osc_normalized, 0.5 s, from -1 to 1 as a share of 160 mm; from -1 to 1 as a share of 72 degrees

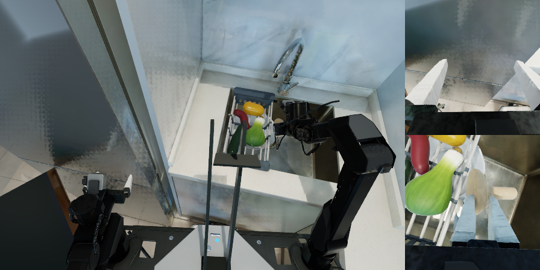R 426 -272 59, 62 -3 -78, 12 -98 13, 19. L 142 336 148, 93 4 -36, 2 -100 -5, 101. Camera -125 50 866, 52 1 -85, 4 -100 1

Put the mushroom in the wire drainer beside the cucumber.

[-0.350, 0.613, 0.014, 0.057, 0.003, 0.019, 1.00, 0.000, 0.000, 0.000, 0.000, 0.000, 0.000, -1.00]
